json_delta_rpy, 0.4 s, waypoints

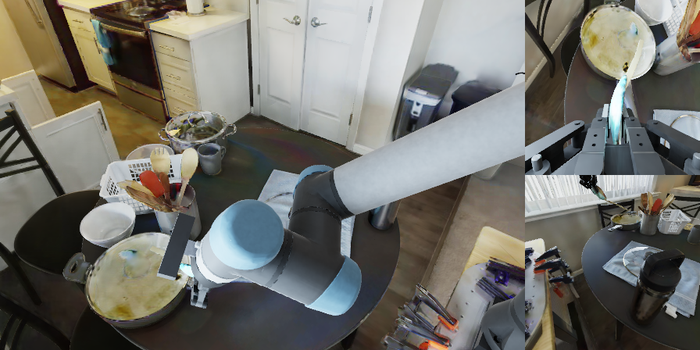R 519 369 298, 51 -5 -86, 46 -83 32, 11. Camera 203 549 825, 51 -57 -64, -75 -66 -1

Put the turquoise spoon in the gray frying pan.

{"arm": {"position": {"x": 83.1, "y": 12.4, "z": -134.6}, "rotation": {"roll": -0.5, "pitch": -4.4, "yaw": 0.7}, "grip": 0.00}}
